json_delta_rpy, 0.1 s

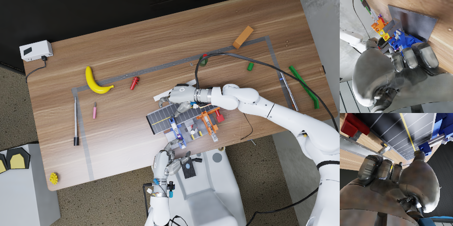R 522 68 120, -25 43 -86, -86 -51 0, 53, tips -68 -134 231, -66 -198 231, -28 -145 132, -7 -147 129, 13 -153 122. L 345 47 158, 18 -89 -41, 90 31 -29, 46, tips -71 140 219, -72 197 221, -33 152 123, -12 154 120, 8 159 113. Camera 404 98 1133, 10 -3 -99, -28 -96 0

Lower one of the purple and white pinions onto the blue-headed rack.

{"right": {"position": {"x": -2.4, "y": -0.5, "z": 0.3}, "grip": 0.58}, "left": {"grip": 0.50}}
